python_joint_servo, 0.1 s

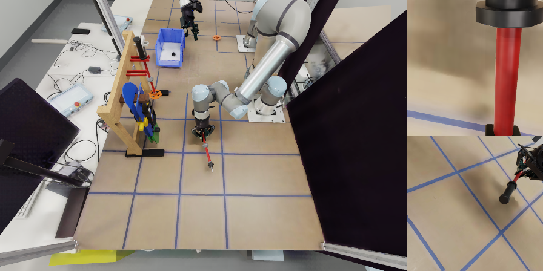R joints 101 -73 90 -103 -36 219, 516 76 306, -18 79 -59, 58 57 58, 87. L joints -50 -103 -120 -38 106 117, 430 662 77, -8 30 -95, -97 -24 1, 13. Camera 453 1085 914, -2 -47 -88, -100 -1 3
right.servo_j([1.756, -1.280, 1.573, -1.794, -0.630, 3.828])
right.gripper.move(0.087)
left.servo_j([-0.877, -1.801, -2.099, -0.670, 1.858, 2.047])
left.gripper.move(0.013)

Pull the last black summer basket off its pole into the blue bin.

right.gripper.move(0.088)
left.servo_j([-0.878, -1.778, -2.087, -0.704, 1.858, 2.046])
left.gripper.move(0.000)
